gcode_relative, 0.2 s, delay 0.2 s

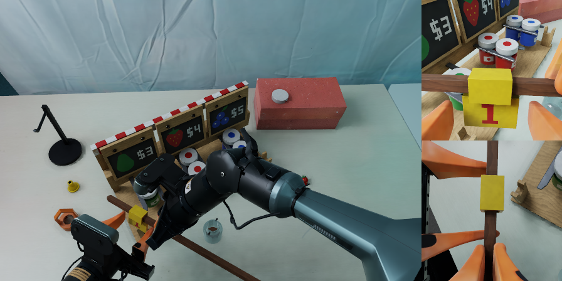R 212 34 183, -2 55 -84, 79 -50 -35, 10. L 226 89 153, 81 -45 -37, -49 -87 -2, 64. Camera -13 -46 746, 59 -3 -80, -5 -100 0

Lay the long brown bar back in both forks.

T1 G91 G1 X0.0 Y0.0 Z0.0 A0.0 B0.0 C0.0 S0.0
T2 G91 G1 X-7.2 Y18.1 Z17.9 A-2.9 B-1.5 C1.6 S64.8
